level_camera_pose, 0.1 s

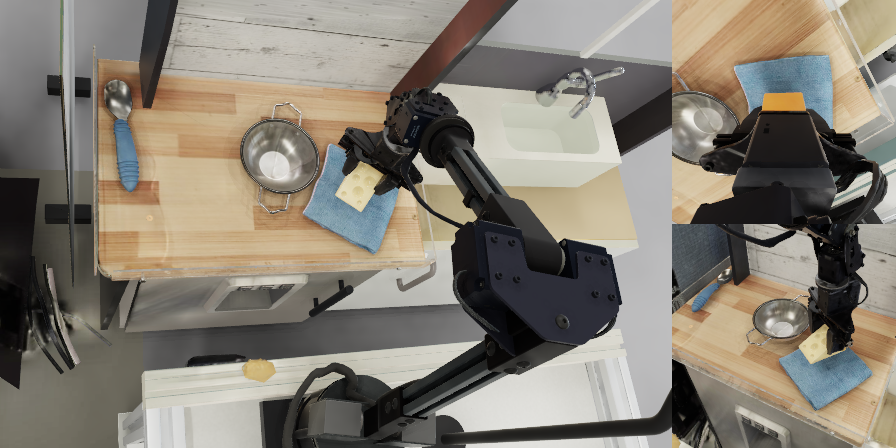R 272 640 315, 3 100 -1, 88 -3 -48, 36. Camera 700, 32 88 34, 94 -34 0
R568660329503600499588497452036

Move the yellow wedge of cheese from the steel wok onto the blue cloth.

R570664328502600499587498451024
